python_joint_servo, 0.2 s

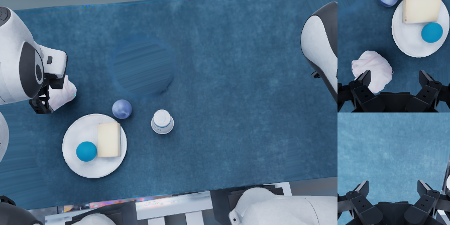R joints -6 -29 -12 -146 -6 117 31, 366 -375 302, 0 2 -100, -100 0 0, 85. L joints 24 -4 -19 -144 2 130 59, 413 299 158, -17 3 -98, -97 17 18, 85. Camera 125 10 994, 22 -3 -97, -15 -99 0
right.servo_j([-0.104, -0.508, -0.213, -2.546, -0.099, 2.038, 0.543])
right.gripper.move(0.085)
left.servo_j([0.421, -0.065, -0.324, -2.505, 0.038, 2.272, 1.034])
left.gripper.move(0.085)

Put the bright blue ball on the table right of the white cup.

right.servo_j([-0.114, -0.429, -0.243, -2.482, -0.116, 2.056, 0.490])
left.servo_j([0.396, -0.124, -0.344, -2.566, -0.005, 2.183, 0.973])
